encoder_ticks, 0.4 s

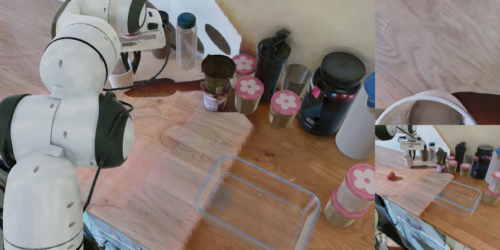R joints 22 36 2 -74 2 109 24, 662 295 85, -6 6 -100, 68 -72 -9, 6. Camera 41 -239 882, 52 28 -81, 48 -88 0
2293,2461,2067,1208,2074,3292,2325,6

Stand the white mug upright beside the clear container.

2293,2459,2068,1209,2074,3290,2325,0
